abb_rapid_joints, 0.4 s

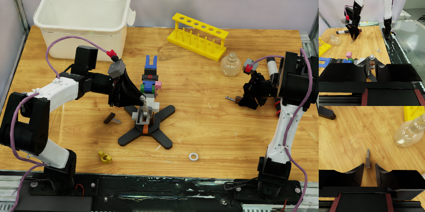R joints -13 105 49 -11 -54 -64, 360 -267 30, 42 74 -53, 88 -48 3, 34. L joints -16 68 38 -8 77 37, 198 81 203, -9 -99 -13, -100 9 0, 16. Camera -668 0 1199, 64 2 -77, 3 -100 0
T_ROB_R: MoveAbsJ [-13.1,104.6,49.2,-11.3,-54.2,-63.9], vmax, fine, tool0;
T_ROB_R: g_MoveTo 33.7;
T_ROB_L: MoveAbsJ [-16.1,67.9,37.9,-8.0,77.4,37.4], vmax, fine, tool0;
T_ROB_L: g_MoveTo 16.2;

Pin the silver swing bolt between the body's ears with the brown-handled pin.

T_ROB_R: MoveAbsJ [-12.8,105.6,47.9,-9.0,-54.0,-62.5], vmax, fine, tool0;
T_ROB_L: MoveAbsJ [-16.1,67.9,37.9,-8.0,77.2,37.4], vmax, fine, tool0;
T_ROB_L: g_MoveTo 0.0;
